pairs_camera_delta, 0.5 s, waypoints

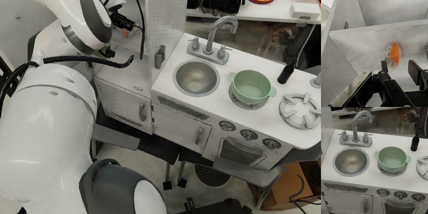R -103 -248 819, 34 -5 94, -84 -46 28, 39. Camera 1034, 0 -52 -86

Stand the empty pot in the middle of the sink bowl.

position x=-4 y=+98 z=-104 rotation rx=-2.0 ry=-0.2 rz=+1.2 grip=-1
